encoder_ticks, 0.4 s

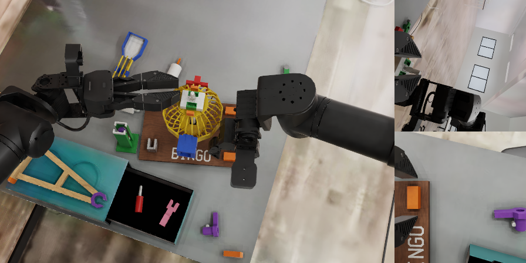R joints -89 -28 106 -85 9 -24 73, 439 -48 35, 0 0 -100, 9 100 0, 61. L joints -75 56 -90 -82 86 -3 -57, 516 87 245, 10 -99 -8, -96 -11 26, 28. Camera 154 42 1013, 33 0 -94, -1 -100 0
1040,1725,3255,1078,2147,1777,2876,61,1200,2685,1024,1119,3026,2015,1394,28

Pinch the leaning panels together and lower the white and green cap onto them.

1046,1729,3257,1086,2151,1773,2870,61,1200,2685,1024,1119,3026,2015,1394,28
